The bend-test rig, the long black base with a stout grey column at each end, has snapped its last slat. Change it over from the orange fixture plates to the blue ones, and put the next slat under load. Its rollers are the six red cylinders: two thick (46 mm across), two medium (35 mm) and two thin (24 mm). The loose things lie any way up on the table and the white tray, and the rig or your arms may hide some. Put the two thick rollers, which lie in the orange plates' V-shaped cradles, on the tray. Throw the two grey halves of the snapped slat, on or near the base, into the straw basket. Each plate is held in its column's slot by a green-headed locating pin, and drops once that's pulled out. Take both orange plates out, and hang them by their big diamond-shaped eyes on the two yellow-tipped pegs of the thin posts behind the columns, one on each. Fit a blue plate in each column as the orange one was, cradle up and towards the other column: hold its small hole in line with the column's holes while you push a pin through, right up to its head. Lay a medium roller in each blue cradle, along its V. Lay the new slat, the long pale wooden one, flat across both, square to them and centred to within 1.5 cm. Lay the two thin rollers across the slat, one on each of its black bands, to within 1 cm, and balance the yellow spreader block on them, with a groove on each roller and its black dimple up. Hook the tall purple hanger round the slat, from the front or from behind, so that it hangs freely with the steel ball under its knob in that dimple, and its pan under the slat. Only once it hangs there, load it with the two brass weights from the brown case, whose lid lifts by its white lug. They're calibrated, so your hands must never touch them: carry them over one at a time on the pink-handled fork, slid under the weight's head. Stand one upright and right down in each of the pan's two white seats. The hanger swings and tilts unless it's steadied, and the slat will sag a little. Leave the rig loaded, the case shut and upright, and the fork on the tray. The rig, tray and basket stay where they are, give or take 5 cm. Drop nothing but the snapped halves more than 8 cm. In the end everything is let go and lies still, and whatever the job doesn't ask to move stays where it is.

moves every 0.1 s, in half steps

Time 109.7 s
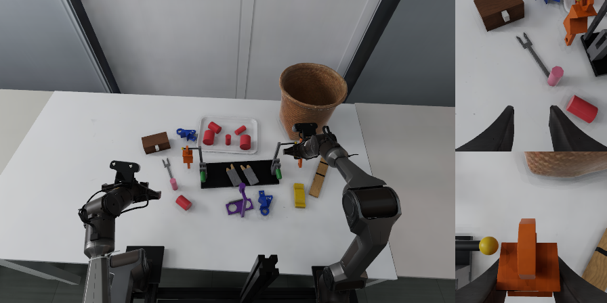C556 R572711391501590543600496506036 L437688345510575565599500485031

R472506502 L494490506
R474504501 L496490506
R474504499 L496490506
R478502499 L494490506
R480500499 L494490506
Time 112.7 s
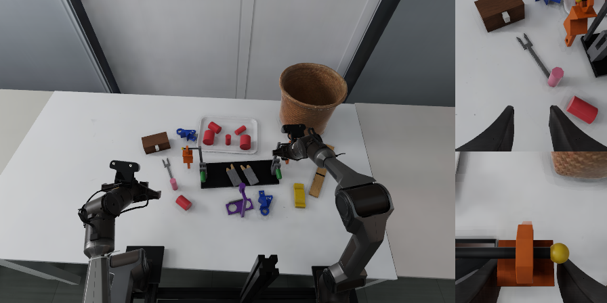C556 R563713392501590544600496507047 L437688346510575566599500485031

L496492504
L496492504
L496496502
hold
hold
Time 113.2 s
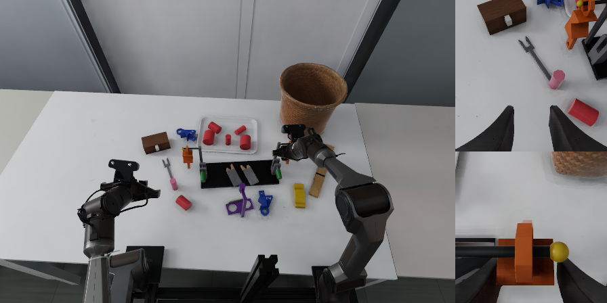C556 R563713391501590544600496507047 L436687346509574566599501486031

hold
hold
R499480488
R499458476
R476436461496496498505
R451422451492494496505
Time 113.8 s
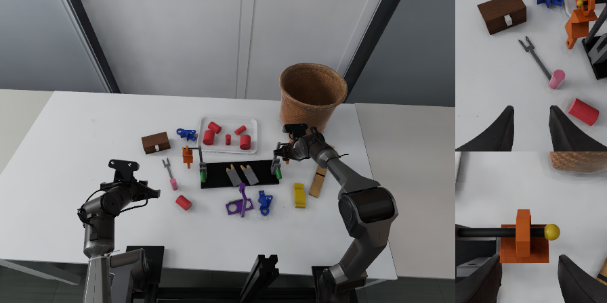C556 R562708387501591541600495507051 L436687346509574566599501485031

R425440454490490499500
R416460463490488501500
R418476472490486501500
R419494478488484501500
R415510483486482503500
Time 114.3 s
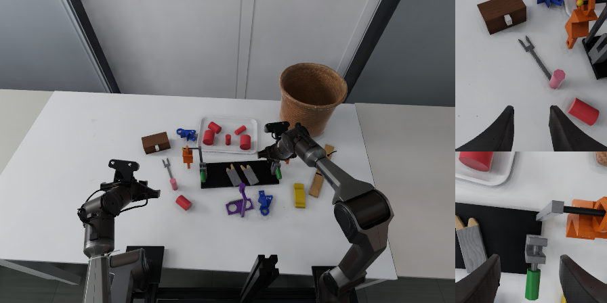C556 R546702381498594533598496518052 L436687346509574566599501485031

R417522485486480503500
R421532488484478503500
R424540494484476501500
R440534497488480501500
R450536499488482499500
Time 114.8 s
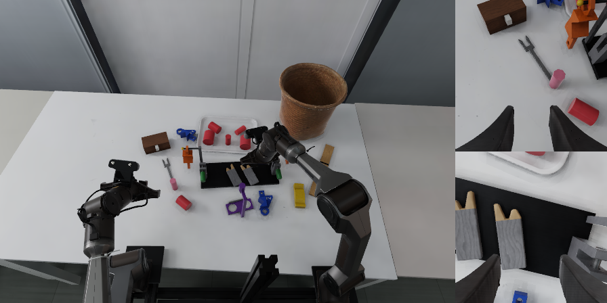C556 R531710379493597522595500532052 L436687346509574566599501485031

R458534502490484499500
R462532502490486497500
R474520499494490498500
R482518501496494498500
R486516503
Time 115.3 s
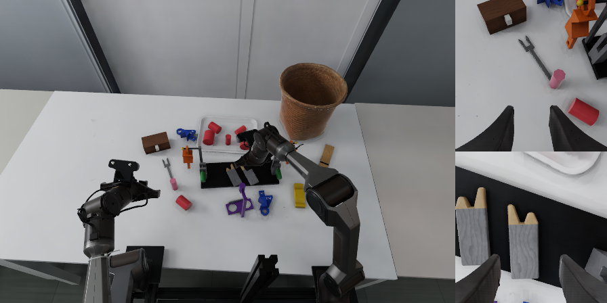C556 R527716380494599515592500538052 L436687346509574566599501485031

R486518503498496500500
R486516503
R486510505
R488508505
R488508507
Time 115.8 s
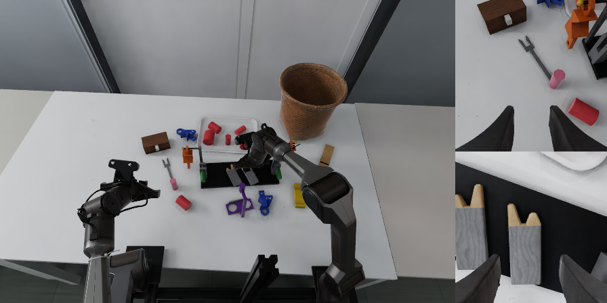C556 R526720380494599513592500539052 L436687346509574566599501485031

R486512509
R488510507
R490504505
R490500503
R490498501
R490498501
R490498503
R492498502
R492498502
R492498502
R492498502
R492498502
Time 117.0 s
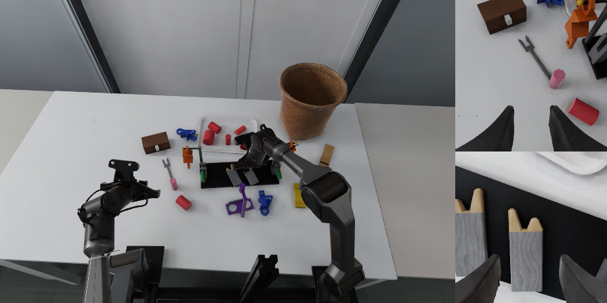C556 R525722381494599514592500539052 L436687346509574566599501485031

R492498500
R496500500
hold
hold
hold
R498516500
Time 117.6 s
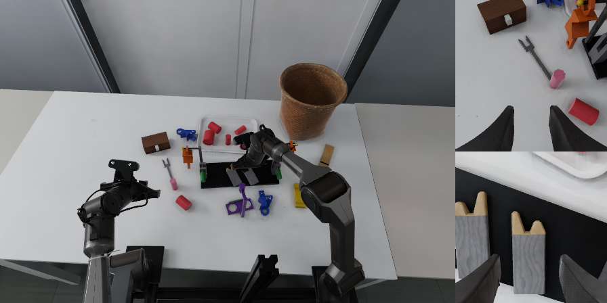C556 R525722381493599515592500540052 L436687346509574566599501485031

R496530502
R496534502
R498534500
R498530500
R498526500
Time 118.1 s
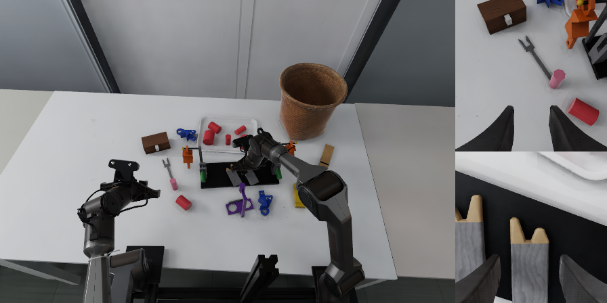C556 R524727382493599515592501540052 L436687346509574566599501485031

R500524500
R500518500
R500516500
R500518500
R500518500
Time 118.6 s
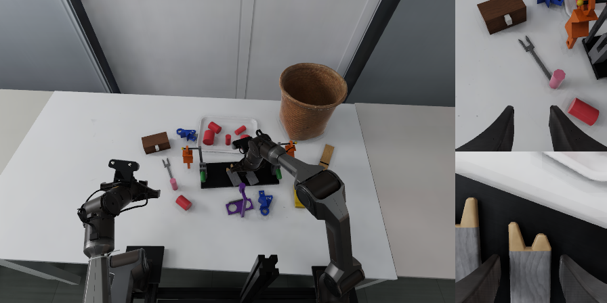C556 R524730382493599515592501540052 L436687346509574566599501485031

R500514498
R502510498
R502506496498500498460
R502506496498500498460
R502504496498500498463
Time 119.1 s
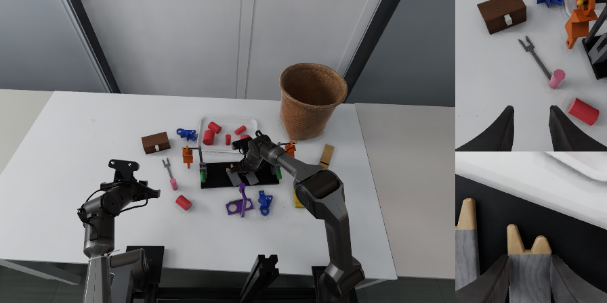C556 R524731382493599515592501540035 L436687346509574566599501485031

R502504496498500498465
R502504496498500498465
R502504496498500498465
R502504496
R502504496
R502504498
R502504498
R502504498
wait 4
R500478498
R500452496
R504414494512498497490
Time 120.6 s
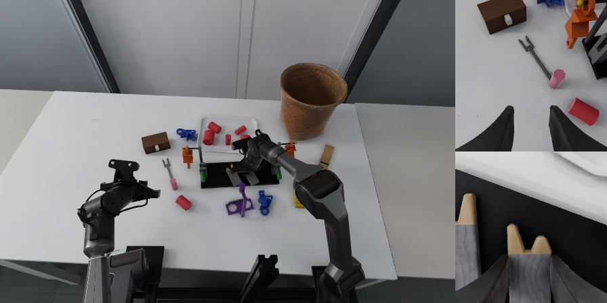C556 R524729381495599513592500540035 L436687346509574566599501485031

R504380496528496496490
R514354507540496500490
R525352513544496502490
R539360524542500504490
R548364535540504506490
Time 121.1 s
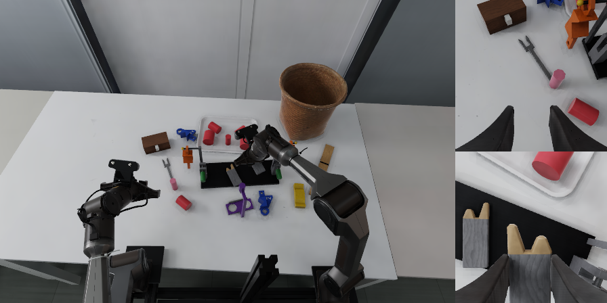C556 R527704382495594534590490542035 L436687346509574566599501485031

R557368547537508510490
R563372555535510512490
R568372564533510514490
R568370568533510516490
R570376572533512516490
